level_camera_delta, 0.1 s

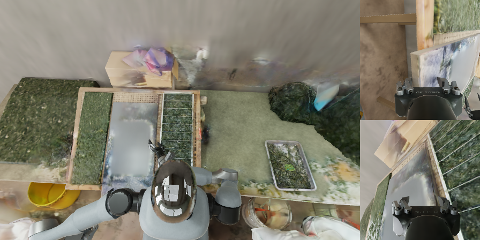R -171 1208 589, -41 33 85, 73 68 9, 75. L -449 1386 278, 31 42 85, 0 -90 44, 66. Camera 1388, 1 84 54, 100 -1 0

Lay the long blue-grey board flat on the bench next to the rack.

R500500500500500500502 L499495499504500500459
